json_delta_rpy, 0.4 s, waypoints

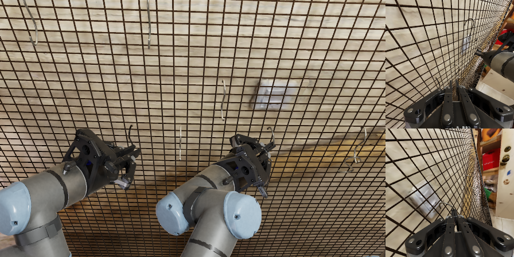R 462 -201 1214, 61 -70 -38, -79 -50 -35, 4. L 429 97 1268, 58 -58 -58, -71 -71 0, 12. Camera 9 10 2234, 44 -4 -90, -2 -100 3

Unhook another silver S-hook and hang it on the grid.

{"right": {"position": {"x": 6.6, "y": 1.5, "z": -4.7}, "rotation": {"roll": -2.0, "pitch": 8.8, "yaw": -0.2}, "grip": 0.00}, "left": {"rotation": {"roll": 0.0, "pitch": 0.1, "yaw": 0.0}}}
